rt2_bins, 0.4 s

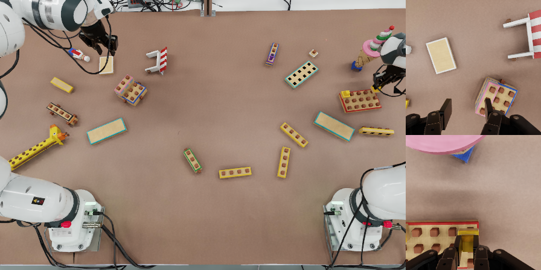R 497 -722 67, -5 -1 -100, 14 -99 0, 19. L 580 417 201, -1 0 -100, -18 -98 0, 50. Camera -89 23 1038, 35 1 -94, 0 -100 -1

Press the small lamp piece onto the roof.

0 129 128 127 128 128 128 255 128 128 128 128 128 128 114
